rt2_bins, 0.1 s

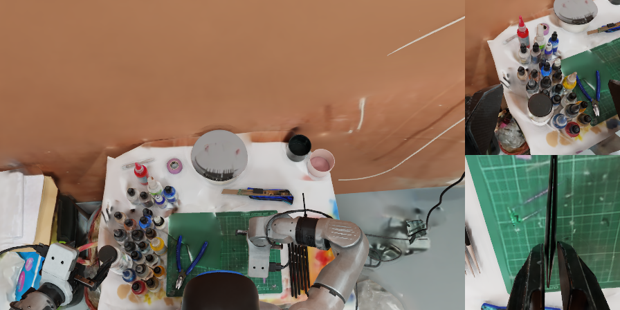R 211 -77 49, -2 1 -100, 8 100 0, 9. L 160 276 278, 73 -34 -59, -40 -92 3, 82. Camera 14 -6 1121, 39 -1 -92, -2 -100 0

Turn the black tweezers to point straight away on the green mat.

0 129 129 126 127 128 132 255 128 128 128 128 128 128 0
